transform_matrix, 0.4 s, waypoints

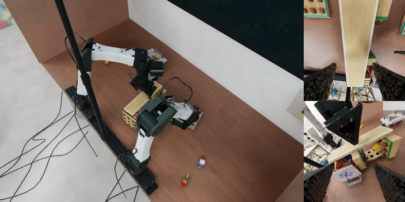R 261 -95 141, -8 94 -32, 91 -6 -41, 90. L 268 23 160, 1 0 -100, 17 -98 0, 84. Camera -168 -549 1070, 38 44 -81, 76 -65 0
right matrix: 0.406 0.910 -0.080 0.261 0.324 -0.062 0.944 -0.095 0.854 -0.410 -0.320 0.141; gripper: 0.090
left matrix: 0.985 0.175 0.007 0.268 0.175 -0.985 0.001 0.023 0.007 0.000 -1.000 0.160; gripper: 0.084

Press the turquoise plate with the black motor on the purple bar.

right matrix: 0.408 0.909 -0.080 0.261 0.325 -0.062 0.944 -0.095 0.853 -0.411 -0.321 0.141; gripper: 0.091
left matrix: 0.895 0.445 -0.004 0.289 0.444 -0.893 -0.066 0.055 -0.033 0.058 -0.998 0.188
